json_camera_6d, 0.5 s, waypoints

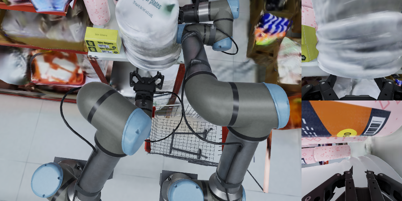R 39 -365 967, -91 -5 41, 37 34 87, 27. L -11 -156 992, 10 -93 35, 100 10 -3, 88. Camera 893, 0 -29 -96
{"right": {"position": [0.039, -0.365, 0.967], "rotation": [0.183, -0.940, 0.288, 0.367, 0.337, 0.867], "gripper": 0.027}, "left": {"position": [-0.011, -0.156, 0.992], "rotation": [0.008, -0.347, -0.938, 0.995, 0.095, -0.026], "gripper": 0.088}}

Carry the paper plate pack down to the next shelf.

{"right": {"position": [0.034, -0.349, 0.962], "rotation": [0.183, -0.940, 0.289, 0.366, 0.338, 0.867], "gripper": 0.027}, "left": {"position": [-0.011, -0.156, 0.992], "rotation": [0.008, -0.347, -0.938, 0.995, 0.096, -0.027], "gripper": 0.088}}
